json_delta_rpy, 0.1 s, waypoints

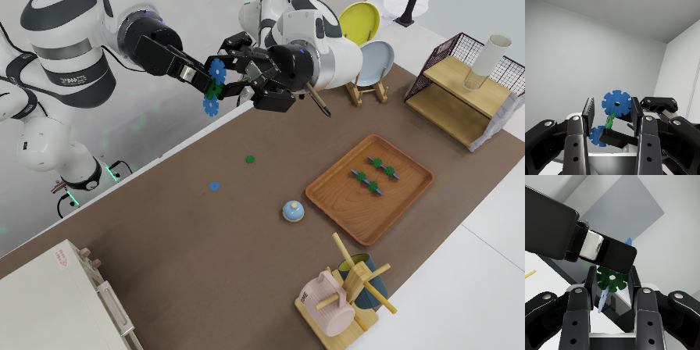R 561 -198 638, 100 7 6, 0 -67 74, 32. L 568 -184 653, 4 -90 42, -95 9 29, 43. Camera 877 -376 957, -42 36 -83, 65 76 -1

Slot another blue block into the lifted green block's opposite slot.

{"right": {"position": {"x": 3.7, "y": -6.4, "z": -3.7}, "rotation": {"roll": -0.1, "pitch": 0.4, "yaw": -0.4}, "grip": 0.00}, "left": {"position": {"x": -0.1, "y": 1.0, "z": 0.3}, "rotation": {"roll": 0.1, "pitch": -1.0, "yaw": -0.1}, "grip": 0.48}}
